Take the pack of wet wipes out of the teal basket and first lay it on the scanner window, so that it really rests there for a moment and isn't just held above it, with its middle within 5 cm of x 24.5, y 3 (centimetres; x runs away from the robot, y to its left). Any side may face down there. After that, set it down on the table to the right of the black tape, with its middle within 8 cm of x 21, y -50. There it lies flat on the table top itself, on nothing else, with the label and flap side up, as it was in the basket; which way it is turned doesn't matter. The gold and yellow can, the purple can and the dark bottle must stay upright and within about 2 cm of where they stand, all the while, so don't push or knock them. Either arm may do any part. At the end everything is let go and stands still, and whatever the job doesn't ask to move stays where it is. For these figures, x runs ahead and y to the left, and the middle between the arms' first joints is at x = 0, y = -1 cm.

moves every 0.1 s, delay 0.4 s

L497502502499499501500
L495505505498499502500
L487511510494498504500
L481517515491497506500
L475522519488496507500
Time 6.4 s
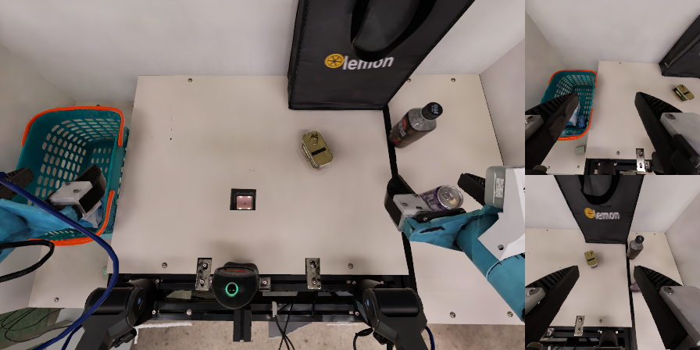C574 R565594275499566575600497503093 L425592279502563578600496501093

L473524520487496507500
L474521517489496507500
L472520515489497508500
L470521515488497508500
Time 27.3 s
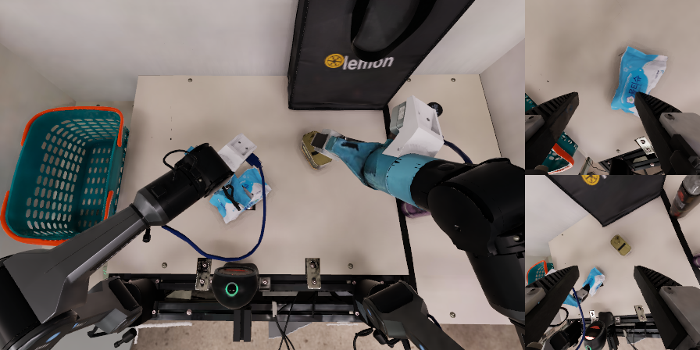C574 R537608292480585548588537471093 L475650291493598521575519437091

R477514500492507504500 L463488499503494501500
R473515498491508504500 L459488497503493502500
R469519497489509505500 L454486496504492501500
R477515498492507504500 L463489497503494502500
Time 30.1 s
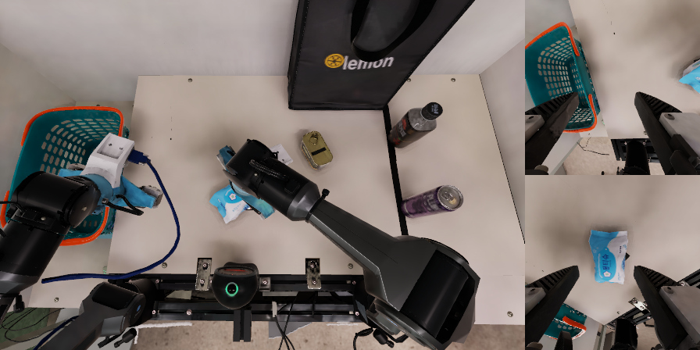C574 R489647285488599510559515421093 L426636284484593532593525472091

R500500496
R500500496
R500500496
R500500496
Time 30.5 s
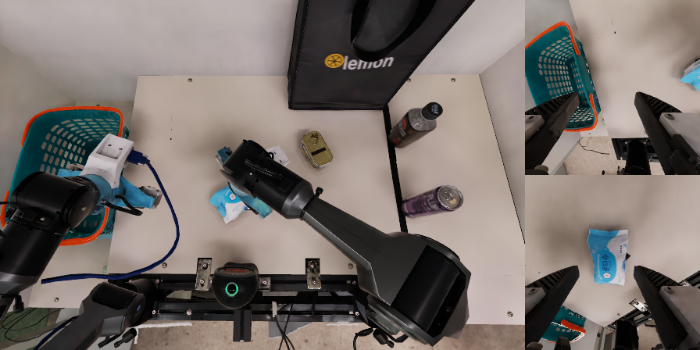C574 R489649285489599509559514421093 L426636284484593532593526472091

R501500497
R501500498
R502500498
R502500499
hold
R499503499499500499500
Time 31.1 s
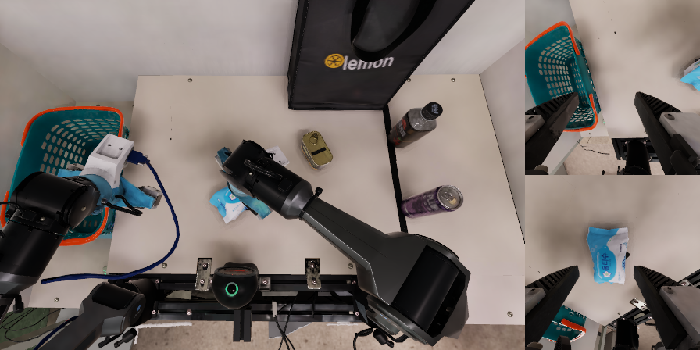C574 R488649285489599508559513420093 L426636284484593532593526472091

R496506499
R493516500498501497500
R492524499496501495500
R494529499496501493500
R498531500495500493500
R500528500496500494500
R502524500497500494500
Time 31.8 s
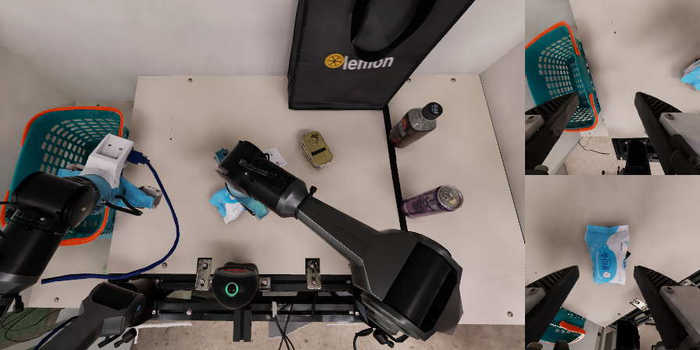C574 R487652285490599507559511420093 L426636284484593532593526472091

R501517500498500496500
R501511501499500497500
R501505502
R501502502
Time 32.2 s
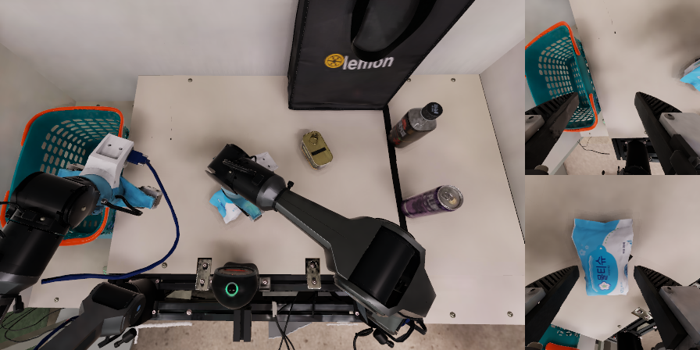C574 R485662284497600501559503419093 L426636284484593532593526472091

R501501502500500499460
R501501501500500499460
R502501501500499499460
R502501501500499499460
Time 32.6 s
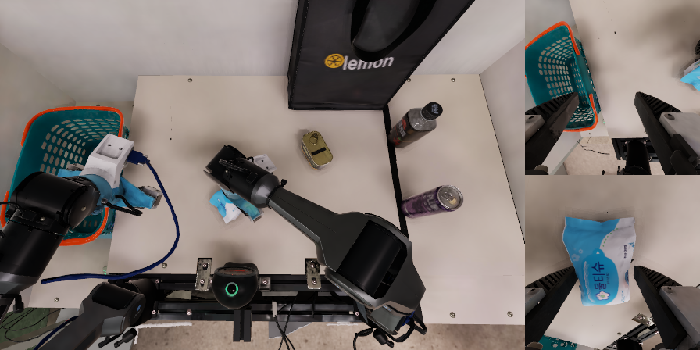C574 R486666284500600499558500419093 L426636284484593532593526472091

R502501501500500499460
R501500501500500499460
R501501500500500499460
R501496500501499501490
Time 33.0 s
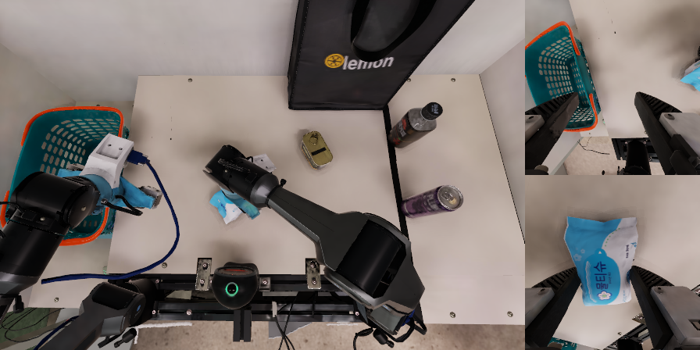C574 R485666284500600499558500419076 L426636284484593532593526472091

R501491500
R504479502504500504490
R508465503506500507490
R512454505507500509490
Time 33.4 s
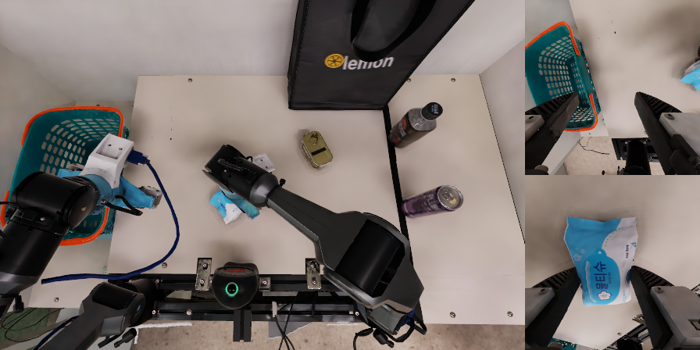C574 R485666284500600499559499419076 L426636284484593532593526472091

R513450508508500510490
R512459508507500508490
R511470505505500506490
R508482502503499504490
R505489501502499503490
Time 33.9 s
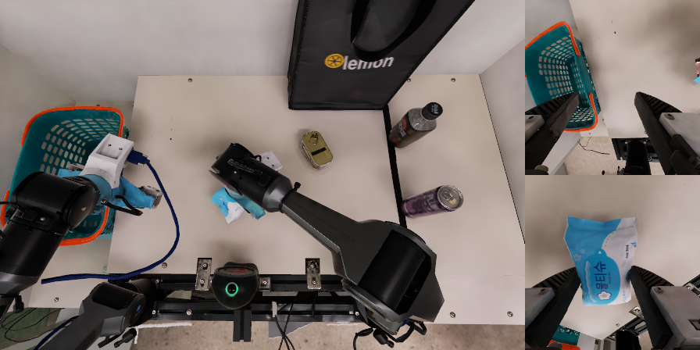C574 R488659284497600503559504419076 L426636284484593532593526472091

R502492501
R500493501
R500493501
R500492501
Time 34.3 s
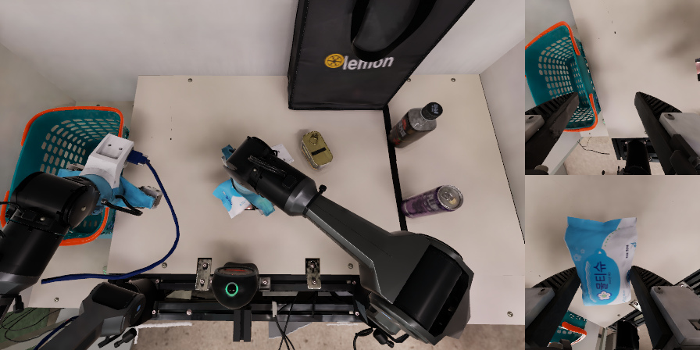C574 R491649286490599508558512420076 L426636284484593532593526472091

R500493501
R499496500
hold
hold
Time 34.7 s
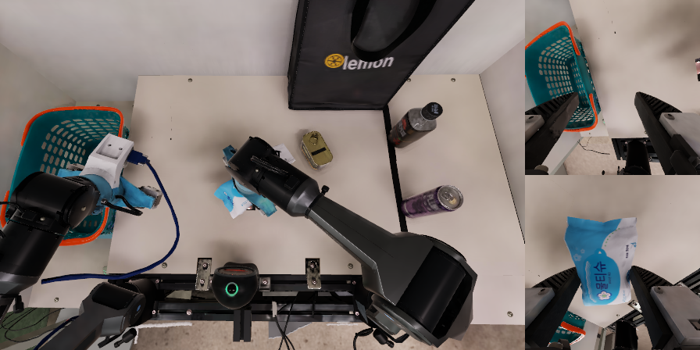C574 R492648286490599509559513420076 L426636284484593532593526472091

hold
hold
hold
R505497500
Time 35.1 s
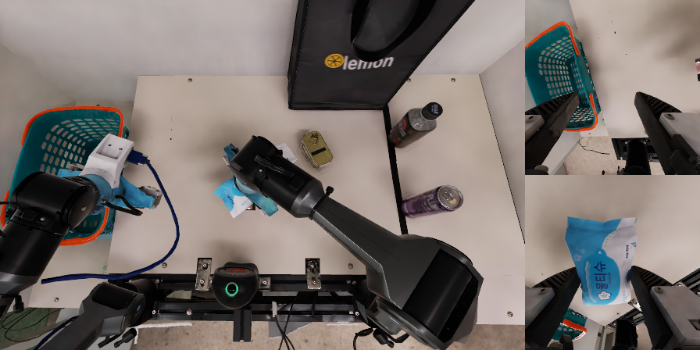C574 R492647286489599509559514420076 L426636284484593532593526472091

R510494500
R523486499503500501490
R533479497504499502490
R546472496507499503490
R553467497509498504490
R550470498509498503490
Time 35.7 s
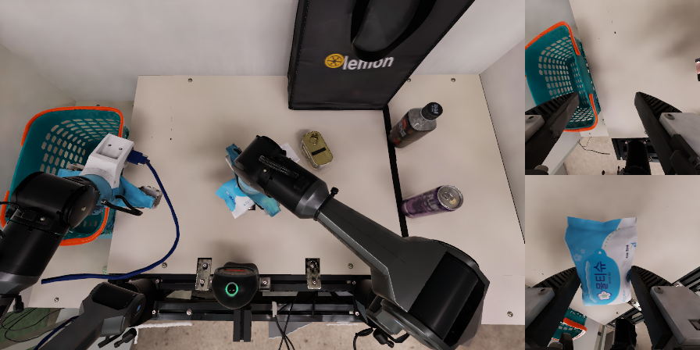C574 R494646286488599509558514420076 L426636284484593532593526472091

R544475499509498502490
R539479498508498501490
R528487498506499500490
R528487498507499500490
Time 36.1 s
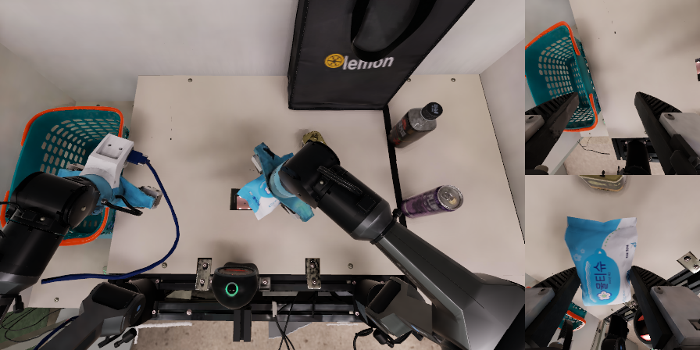C574 R509636284484597516558523422076 L426636284484593532593526472091

R532486497508499500490
R538482498510499499490
R528486500508499499490
R529487500508499498490
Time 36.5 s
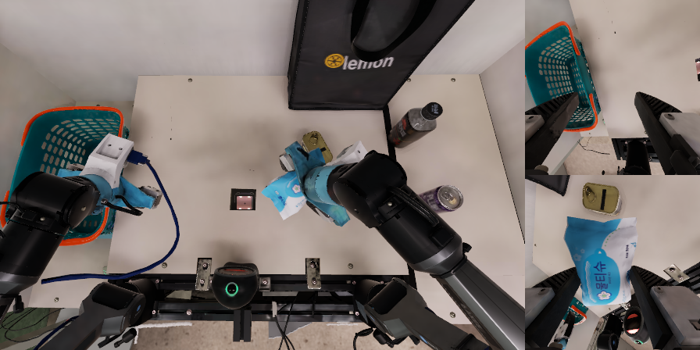C574 R521629283481595525558532425076 L426636284484593532593526472091

R534486500509499497490
R540484499511499496490
R529487499508499497490
R529488498508500495490
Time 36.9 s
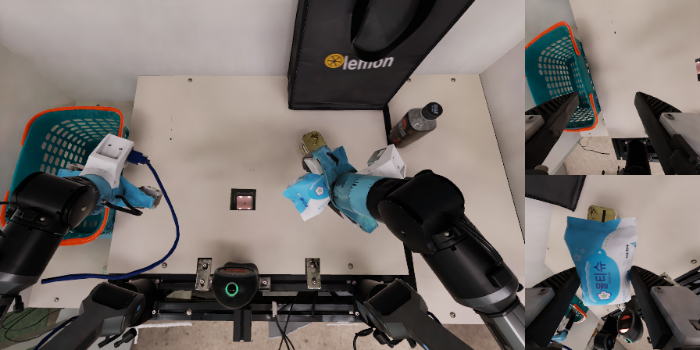C574 R531623282479592534558539429076 L426636284484593532593526472091

R532487498509500494490
R538485497511500493490
R529489499508500494490
R529490499507500493490
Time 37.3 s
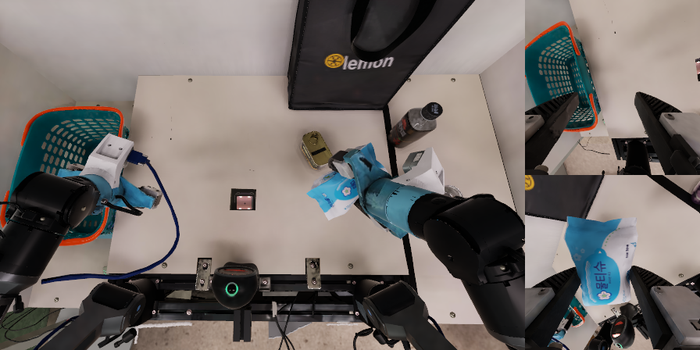C574 R542618282482588544559545434076 L426636284484593532593526472091

R532489499508501491490
R538487498509501489490
R541486498508502487490
R542486498507502485490
